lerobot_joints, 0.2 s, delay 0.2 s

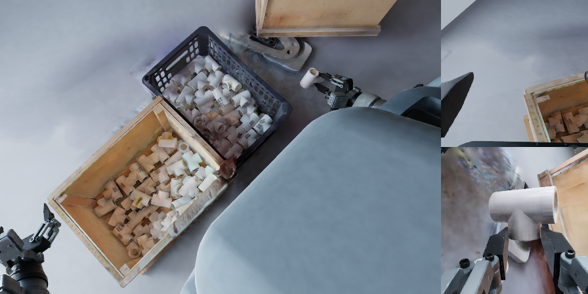R joints -92 19 -28 82 6 19 60, 213 -495 148, 89 -3 -45, 38 -51 77, 33. L joints 104 -44 -57 -127 -46 35 6, 428 333 395, 81 -20 -55, -25 -97 -2, 101. Camera 108 38 1188, 15 -15 -98, -70 -71 0
{"right_j1.pos": -91.9, "right_j2.pos": 19.2, "right_j3.pos": -28.3, "right_j4.pos": 82.3, "right_j5.pos": 5.6, "right_j6.pos": 18.5, "right_j7.pos": 60.0, "right_grip.pos": 32, "left_j1.pos": 103.7, "left_j2.pos": -44.3, "left_j3.pos": -56.5, "left_j4.pos": -126.9, "left_j5.pos": -46.1, "left_j6.pos": 34.8, "left_j7.pos": 5.9, "left_grip.pos": 100}

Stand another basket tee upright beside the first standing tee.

{"right_j1.pos": -89.2, "right_j2.pos": 27.9, "right_j3.pos": -29.7, "right_j4.pos": 64.8, "right_j5.pos": -4.2, "right_j6.pos": 16.2, "right_j7.pos": 63.6, "right_grip.pos": 0, "left_j1.pos": 103.7, "left_j2.pos": -44.3, "left_j3.pos": -56.5, "left_j4.pos": -126.9, "left_j5.pos": -46.1, "left_j6.pos": 34.8, "left_j7.pos": 5.9, "left_grip.pos": 100}
